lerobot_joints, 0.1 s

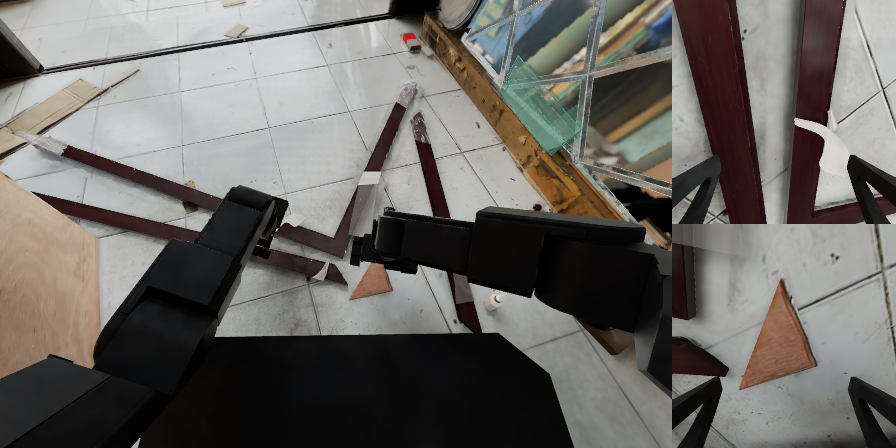R joints -41 13 87 -65 -98 -59 34, 488 -85 79, 0 -1 -100, -17 -98 1, 99. L joints 26 -6 -21 55 93 64 -4, 583 192 84, 28 5 -96, 92 -31 25, 99. Torso joints 328. Base. Camera 215 23 752, 50 0 -87, -1 -100 -1
{"right_j1.pos": -40.6, "right_j2.pos": 13.2, "right_j3.pos": 86.8, "right_j4.pos": -65.4, "right_j5.pos": -98.1, "right_j6.pos": -58.8, "right_j7.pos": 34.3, "right_grip.pos": 99, "left_j1.pos": 26.0, "left_j2.pos": -5.9, "left_j3.pos": -20.8, "left_j4.pos": 55.5, "left_j5.pos": 92.8, "left_j6.pos": 63.9, "left_j7.pos": -3.5, "left_grip.pos": 99, "t1.pos": 328.5, "forward.pos": 0.0, "left.pos": 0.0, "turn_left.pos": 0.0}

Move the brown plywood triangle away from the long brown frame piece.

{"right_j1.pos": -40.6, "right_j2.pos": 13.2, "right_j3.pos": 86.8, "right_j4.pos": -65.4, "right_j5.pos": -98.1, "right_j6.pos": -58.8, "right_j7.pos": 34.3, "right_grip.pos": 99, "left_j1.pos": 27.6, "left_j2.pos": -5.5, "left_j3.pos": -22.4, "left_j4.pos": 52.9, "left_j5.pos": 100.1, "left_j6.pos": 68.6, "left_j7.pos": -1.5, "left_grip.pos": 99, "t1.pos": 328.5, "forward.pos": 0.0, "left.pos": 0.0, "turn_left.pos": 0.0}
